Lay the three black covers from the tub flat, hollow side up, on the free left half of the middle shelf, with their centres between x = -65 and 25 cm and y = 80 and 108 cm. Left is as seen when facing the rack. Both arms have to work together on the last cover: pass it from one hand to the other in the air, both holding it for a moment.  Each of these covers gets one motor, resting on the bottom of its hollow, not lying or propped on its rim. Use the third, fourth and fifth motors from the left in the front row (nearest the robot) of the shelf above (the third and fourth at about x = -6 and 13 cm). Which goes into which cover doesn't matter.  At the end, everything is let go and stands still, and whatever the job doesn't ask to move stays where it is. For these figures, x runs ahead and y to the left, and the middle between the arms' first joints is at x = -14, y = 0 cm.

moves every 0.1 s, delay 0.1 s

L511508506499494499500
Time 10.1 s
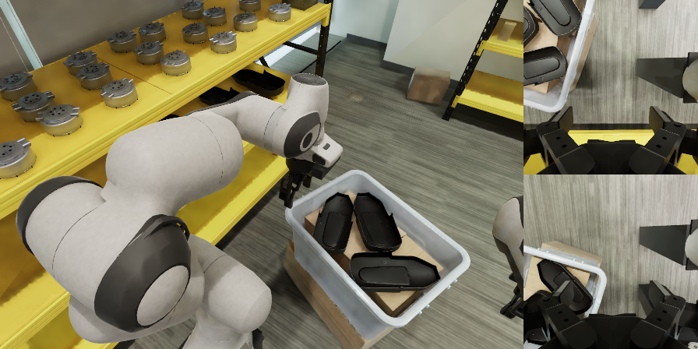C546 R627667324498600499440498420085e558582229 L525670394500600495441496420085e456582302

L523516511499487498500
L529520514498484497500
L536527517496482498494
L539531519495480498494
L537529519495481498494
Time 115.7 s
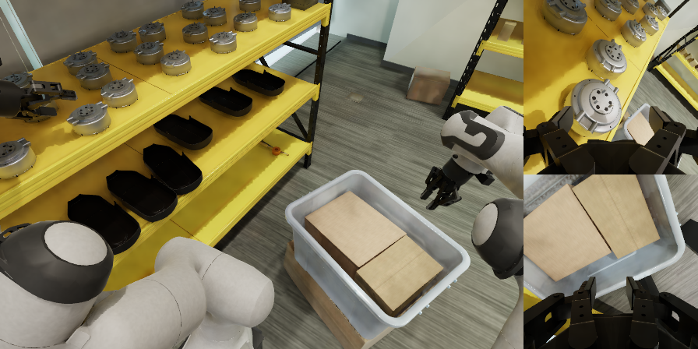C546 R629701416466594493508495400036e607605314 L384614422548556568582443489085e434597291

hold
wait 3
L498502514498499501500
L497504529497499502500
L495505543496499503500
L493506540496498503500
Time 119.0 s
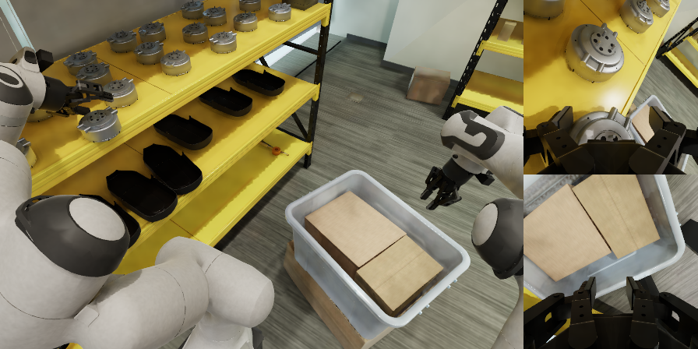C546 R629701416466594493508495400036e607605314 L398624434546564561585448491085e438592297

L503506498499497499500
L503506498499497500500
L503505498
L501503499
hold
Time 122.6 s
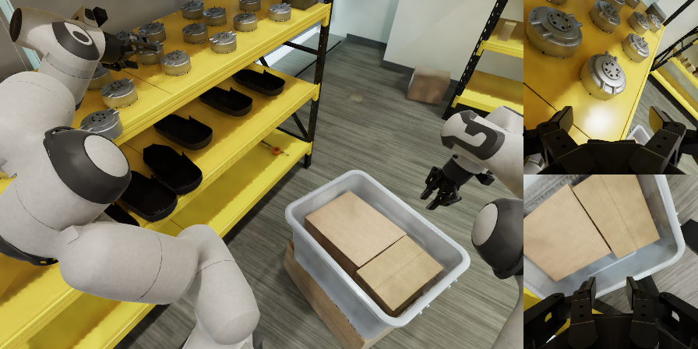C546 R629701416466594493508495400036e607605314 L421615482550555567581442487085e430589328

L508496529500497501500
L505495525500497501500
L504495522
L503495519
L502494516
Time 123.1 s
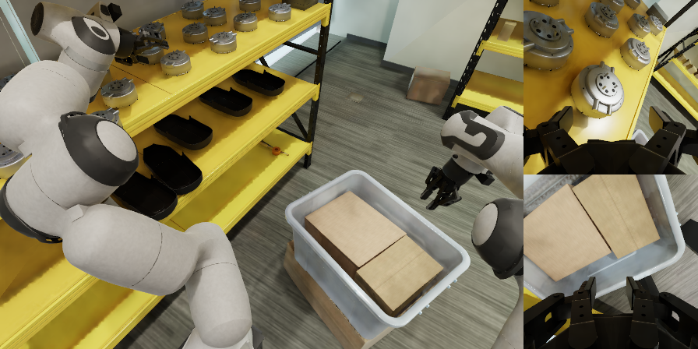C546 R629701416466594493508495400036e607605314 L425616490550556566581443488085e430589335

L501494514
L500493513
L500493512
L501493512
L500493510
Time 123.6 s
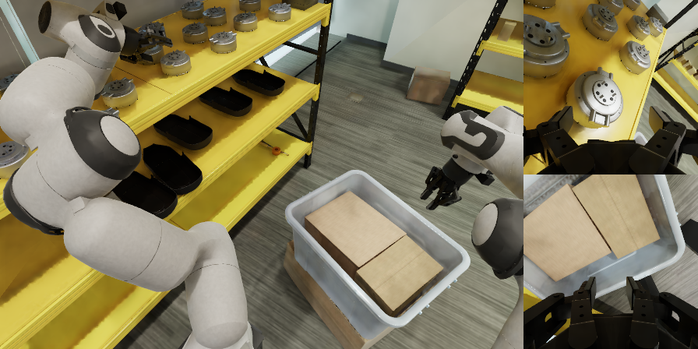C546 R629701416466594493508495400036e607605314 L427616494550555566581442488085e430589339

L499493507500498502500
L497493504500497502500
L496493503500497502500
L496493502500497502500
L496494502500497502500
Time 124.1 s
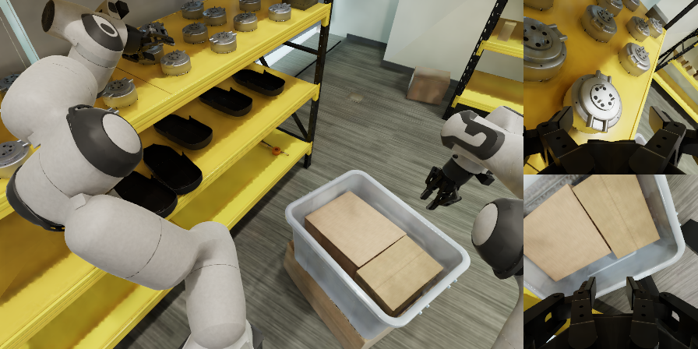C546 R629701416466594493508495400036e607605314 L427616496550555567581442488085e431589341

L497494502
L499496501
hold
hold
hold
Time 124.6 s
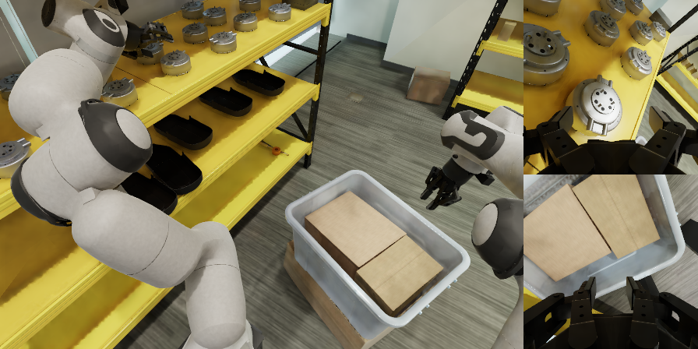C546 R629701416466594493508495400036e607605314 L427614497547557568582444491085e434587341

L499502499
L499502499
hold
hold
hold
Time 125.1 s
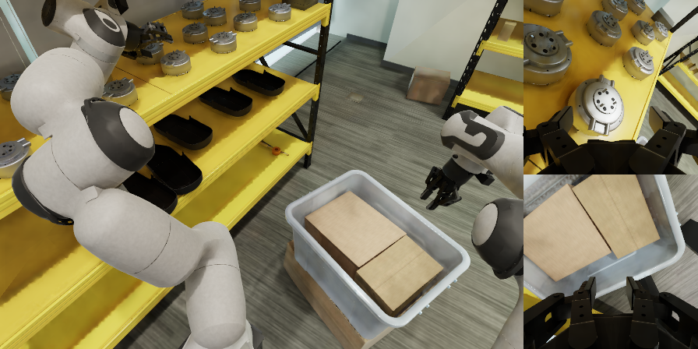C546 R629701416466594493508495400036e607605314 L426615497546557568582444491085e435587341

hold
hold
L501501509500502499500
L501501519
L500501529498502500500
L500500536
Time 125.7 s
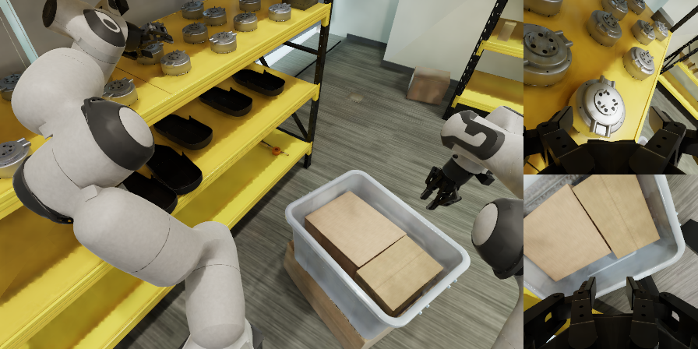C546 R629701416466594493508495400036e607605314 L426615499547557568582444490085e434588343

L499498528
L499497517
L497508508495500502500
L495518503492500503500
L496526503491500504500
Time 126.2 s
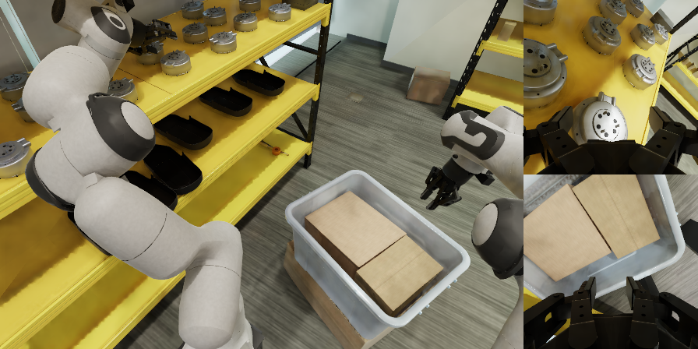C546 R629701416466594493508495400036e607605314 L427617506548557567582444489085e432591351

L499528504492500504500
L500525504494499503500
L500523503495499502500
L498516502496499502500
L497510502497498502500
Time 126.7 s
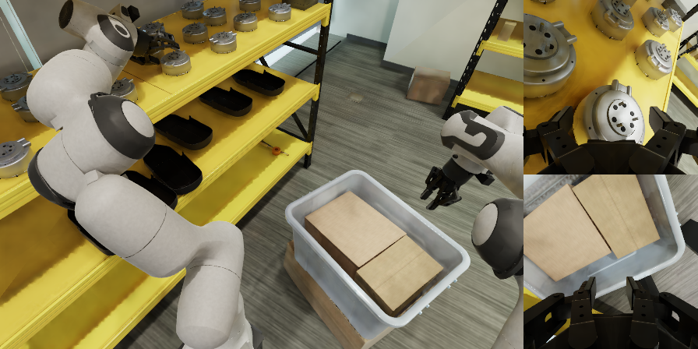C546 R629701416466594493508495400036e607605314 L428626507547562563583446491085e432592353

L496504503498498502500
L497502503498498503500
L503502507498498503500
L510502511498498503500
L517501515499498502500
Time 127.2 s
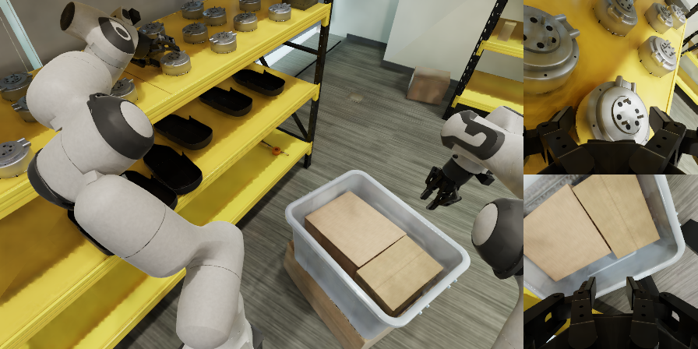C546 R629701416466594493508495400036e607605314 L428628507547563562584446491085e431592353

L521501517
L523502514
L524502512
L522503508
L520503505498498501500
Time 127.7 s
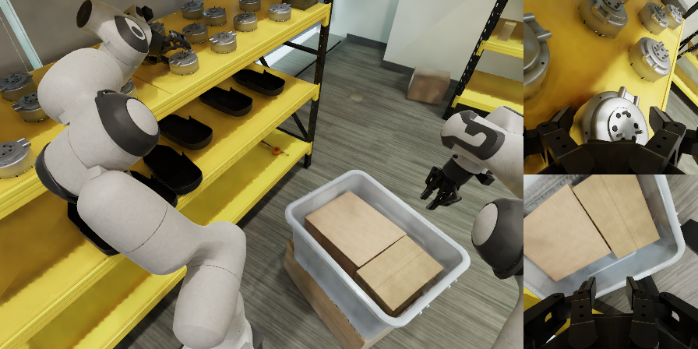C546 R629701416466594493508495400036e607605314 L436628511547562563584446491085e433592356

L517503502498498502500
L511502500498498502500
L510501499498498502500
L509501499497498502500
L511501499497498502500
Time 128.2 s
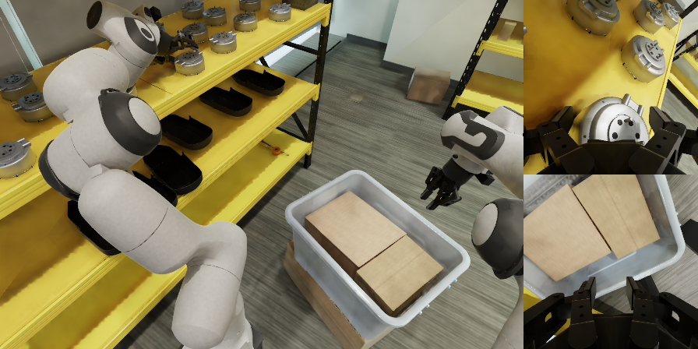C546 R629701416466594493508495400036e607605314 L441628513547561563583446491085e433592357

L514501499497498502500
L517501499497498503500
L517501498497499503500
L516501497496499502500
L515501496496499502500
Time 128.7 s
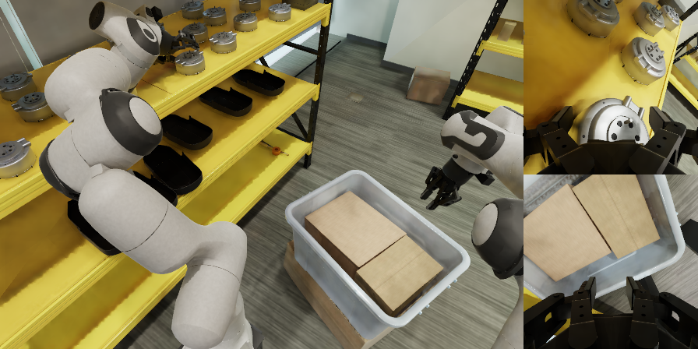C546 R629701416466594493508495400036e607605314 L441628514546561564584446491085e434592357

L515501496496499502500
L515501496496499502500
L515501496496499502500
L515501496496500501500
L515501495496500501500
L515501495496500500500
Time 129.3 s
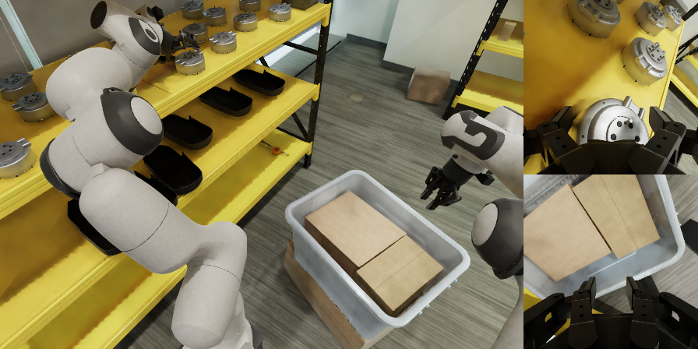C546 R629701416466594493508495400036e607605314 L442628514545562565584447492085e434592357

L515501495496500500500
L515501495496500500500
L515501495496500501500
L515501495496501501500
L515501495496501501500
L516493495496500500500
L517486494496500500500
L518478493496500500500
L520472491496501500500
L522469489496501500500
L522470487496502500500
L519479487495502500500
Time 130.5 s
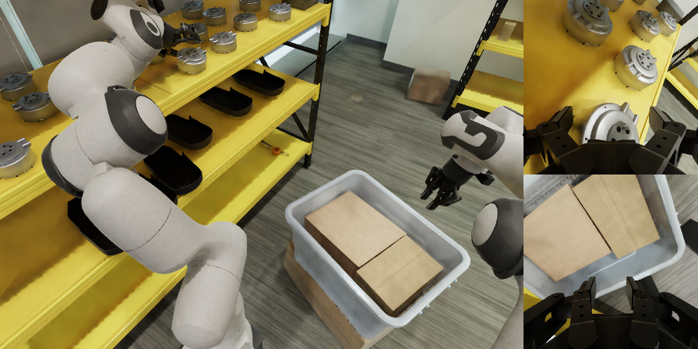C546 R629701416466594493508495400036e607605314 L444620514543561566585448492085e436590356

L515489488495502499500
L509497483495502499500
L505501477495502498500
L502503472495501498500
L501505468495501499500
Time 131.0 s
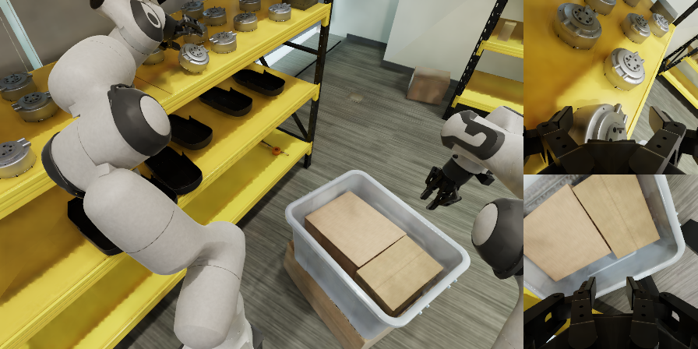C546 R629701416466594493508495400036e607605314 L445616511544562565585448492085e438588353

L502506467495501499500
L503507467496502500500
L505508467496502501500
L505507469497502501500
L502504471
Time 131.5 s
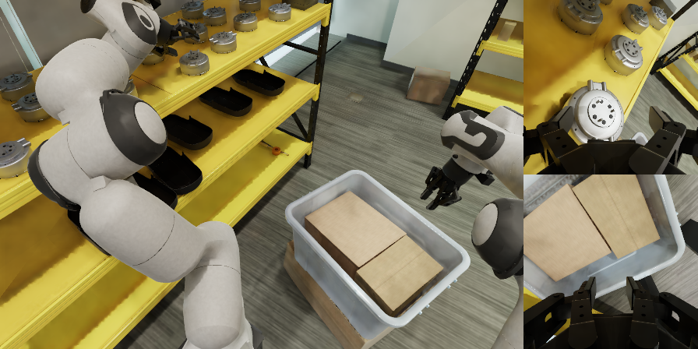C546 R629701416466594493508495400036e607605314 L445616502545563563584446493085e439585345

L498504473
L496503479
L495503486
L496503492
L493500497502500500500
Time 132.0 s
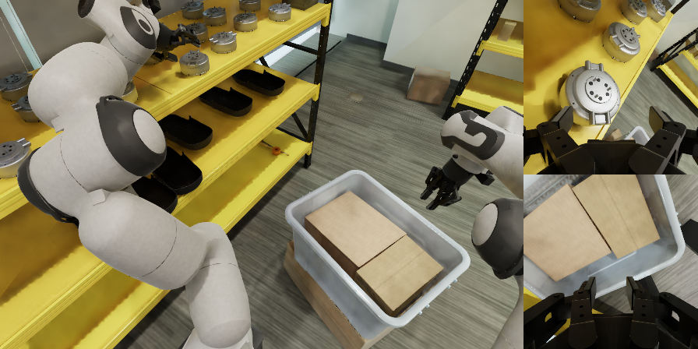C546 R629701416466594493508495400036e607605314 L446617494545563563584446493085e440583339

L490497499504500499500
L487494500505500498500
L488494500504500498500
L489494501505500497500
L489493502506501496500
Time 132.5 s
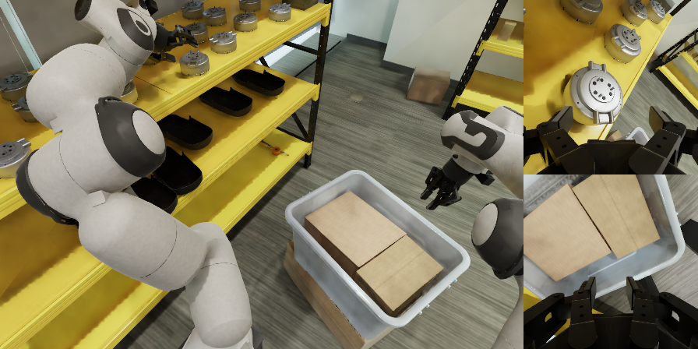C546 R629701416466594493508495400036e607605314 L444617494545562564584446493085e440583338

L487492502507501496500
L487492502507501495500
L490493502506501496500
L493494501505501496500
L495495501504501497500
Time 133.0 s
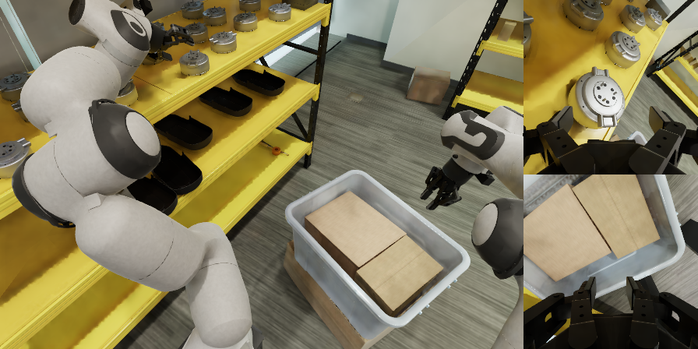C546 R629701416466594493508495400036e607605314 L442616494546559566583445491085e438584337

L496496502504501498500
L497496502504501498500
L497496502504501498500
L497497501503501498500
L498498500
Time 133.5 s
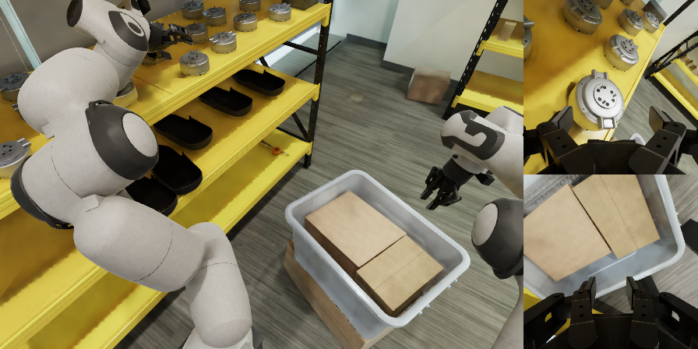C546 R629701416466594493508495400036e607605314 L441615495547557567582444490085e437585337

L498499500
hold
hold
hold
hold
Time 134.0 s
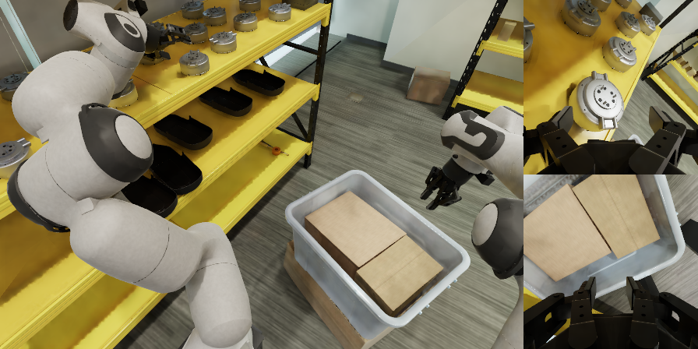C546 R629701416466594493508495400036e607605314 L440614494549555568581443488085e436586337

hold
hold
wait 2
L500501515499500501500
L500502530498500502500
L501501544497500502500
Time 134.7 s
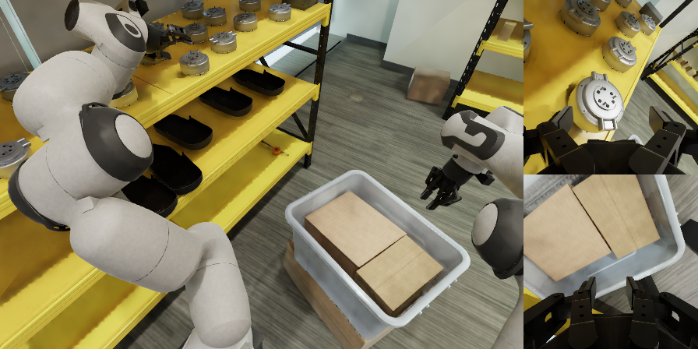C546 R629701416466594493508495400036e607605314 L441615496549555568581442488085e436586339

L502498539497499503500
L504502538496499504500
L504507534494499505500
L500508526494498505500
L503516522493499505500
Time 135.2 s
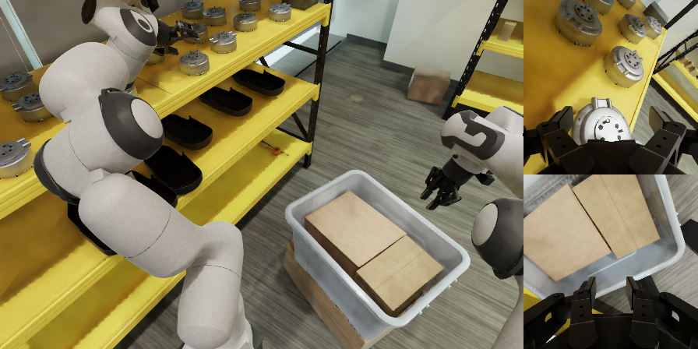C546 R629701416466594493508495400036e607605314 L444619511548557566582444489085e436589353

L505522519492499505500
L502518513494499504500
L499510508496499502500
L501501500
L503496494
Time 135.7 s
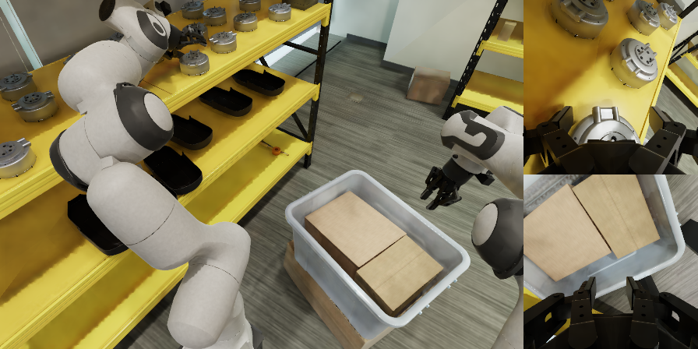C546 R629701416466594493508495400036e607605314 L447626516546563563584447492085e438591360

L508495489
L513496485
L515498483498498502500
L514499482497498502500
L512500483497497502500
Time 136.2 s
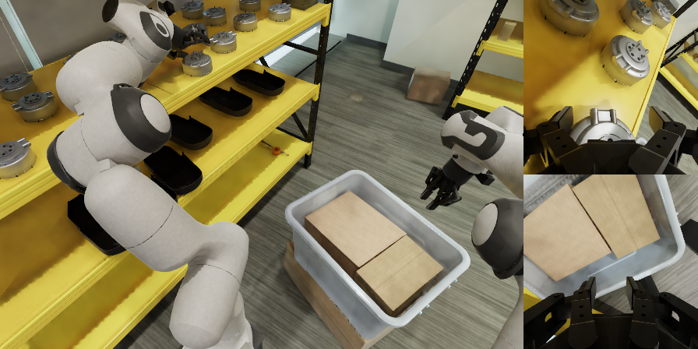C546 R629701416466594493508495400036e607605314 L451625515547561563584446490085e437590358

L508500485497497502500
L506500486497497502500
L506500487497497502500
L507500487497497502500
L508500487497497502500
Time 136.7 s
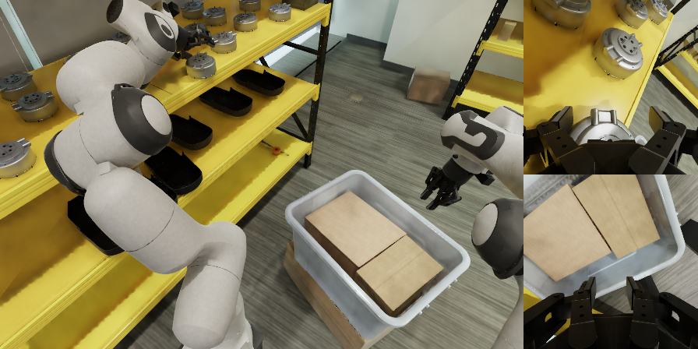C546 R629701416466594493508495400036e607605314 L455625512547562563584446490085e439589355

L507501487497497502500
L504501489497497502500
L502501490497497502500
L500501492497497502500
L500501493497497502500
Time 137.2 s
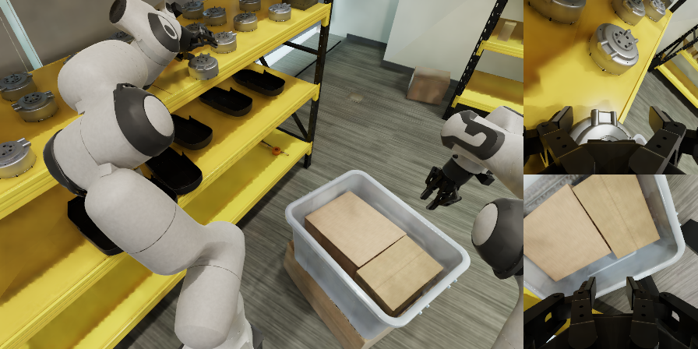C546 R629701416466594493508495400036e607605314 L457625510547562563584446490085e440587354

L499501493497497501500
L499501493497497501500
L500501494497497502500
L500501495498498502500
L500500497
hold
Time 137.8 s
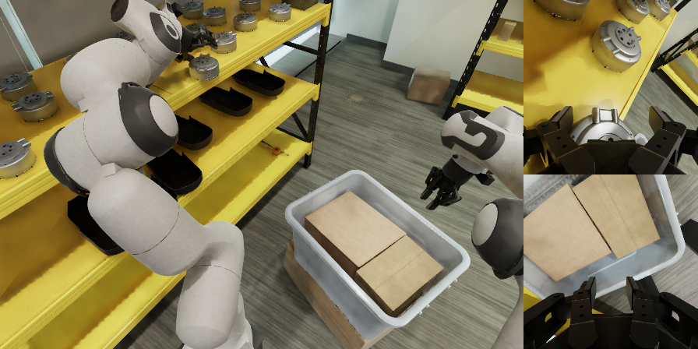C546 R629701416466594493508495400036e607605314 L457625509545564563585447493085e442586353

hold
hold
hold
hold
L497486501503501497500
L495472502505501496500
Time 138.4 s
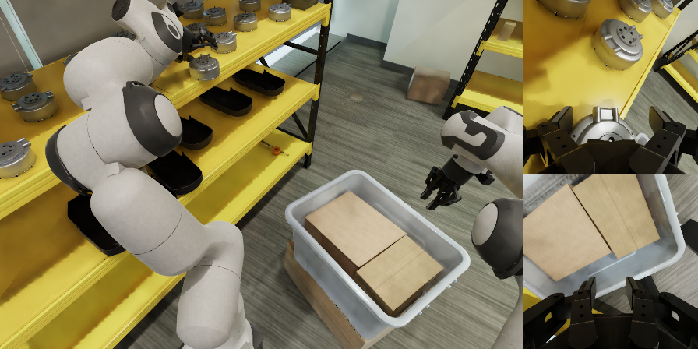C546 R629701416466594493508495400036e607605314 L457625508543565562585448494085e443585352

L485466494506501495500
L475464487506501495500
L477473486505502496500
L472482480504503498500
L472488476504504498500
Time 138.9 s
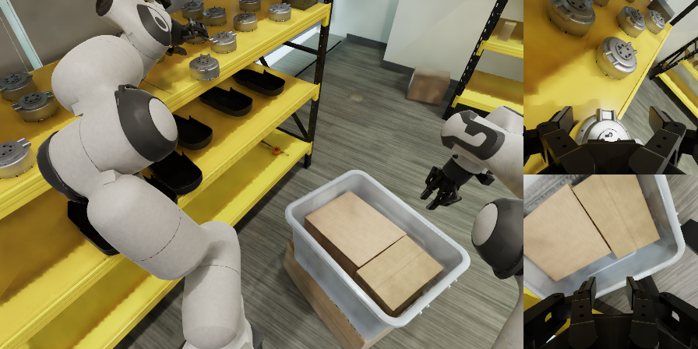C546 R629701416466594493508495400036e607605314 L450616505544561566583445495085e442584347

L471492472504505498500
L468494468504505498500
L467494467504505497500
L468493467504505497500
L469492467504505497500
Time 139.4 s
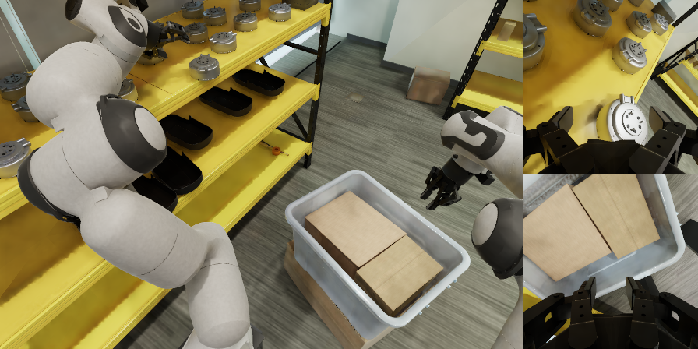C546 R629701416466594493508495400036e607605314 L437615495544560567583445495085e440584339

L469492467504505498500
L470492467504505498500
L469494466504504498500
L469495465504504499500
L469495465504504499500
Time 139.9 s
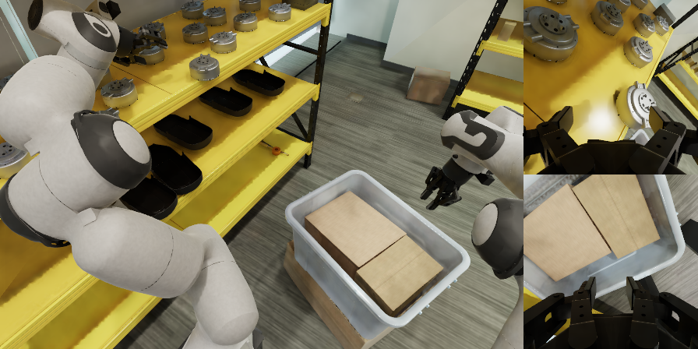C546 R629701416466594493508495400036e607605314 L423614484545559567582443494085e436585330

L469496464504505500500
L468497463504505500500
L468498463504505501500
L468500463503504501500
L468500462503504501500
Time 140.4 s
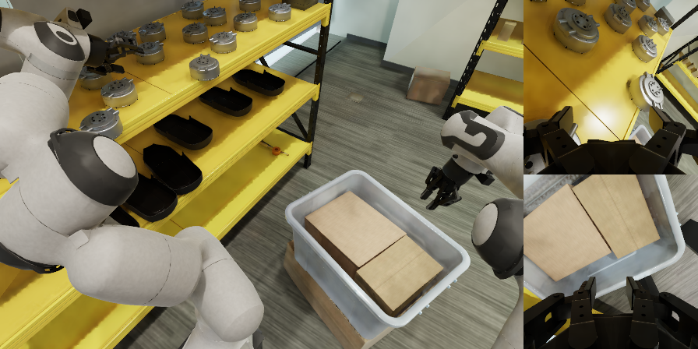C546 R629701416466594493508495400036e607605314 L410613471546557568581442493085e433587322

L470501464503504502500
L478500473503504502500
L482499477503504502500
L485499480503504502500
L486500481502504502500
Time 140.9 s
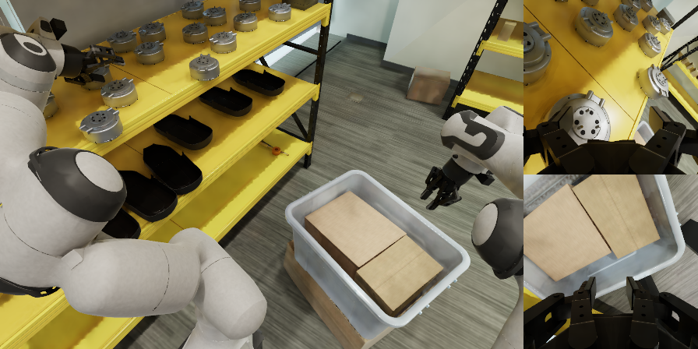C546 R629701416466594493508495400036e607605314 L400614461547556568581441493085e432589315

L486500482502504502500
L487499484502504502500
L488499486502504503500
L488498488502504503500
L488498488502504503500
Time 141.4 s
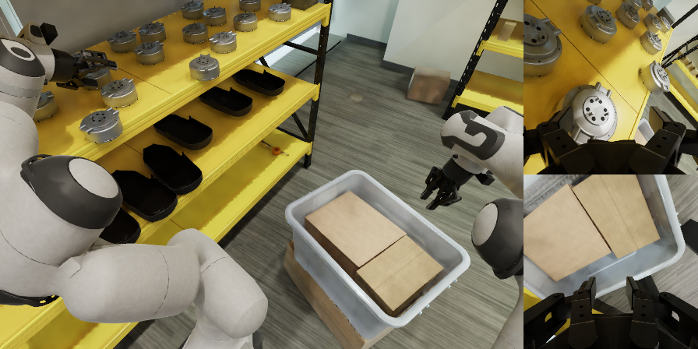C546 R629701416466594493508495400036e607605314 L397615457547556568580441493085e431590313

L488498488502504502500
L487498488502503502500
L489499490502503502500
L490499492502503503500
L492499494502504503500
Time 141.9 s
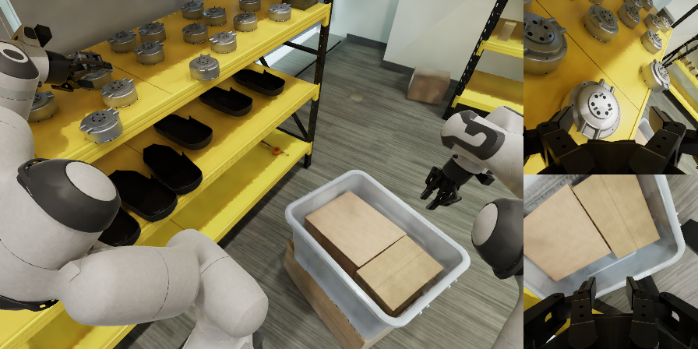C546 R629701416466594493508495400036e607605314 L395615455547556568580441492085e431591312

L494499495502504503500
L494499495502504502500
L494499495502503502500
L494498497502503501500
L496498499
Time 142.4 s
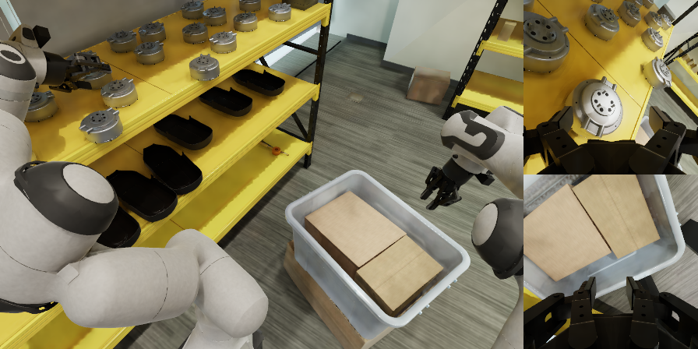C546 R629701416466594493508495400036e607605314 L394615453547557568581443491085e430591311

L499498501
L501499502
L502499502
hold
hold
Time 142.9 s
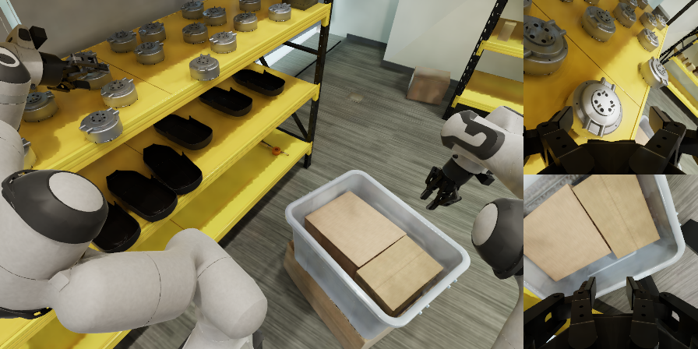C546 R629701416466594493508495400036e607605314 L393615453549554568581442488085e427594311

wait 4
L500502515498499502500
L501502530497499503500
L500503530497499503500
L499503540496498503500
L497503545496497503500
L495502536497496502500
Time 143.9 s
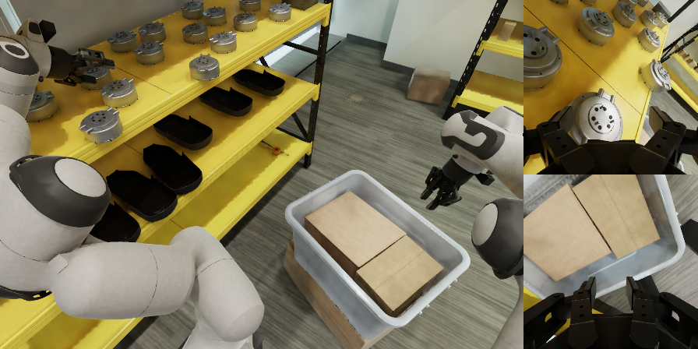C546 R629701416466594493508495400036e607605314 L395615461550556566581444487085e426593317

L494501525498496502500
L493500512498496501500
L492511505497496502500
L493522504495496503500
L496530505494496504500
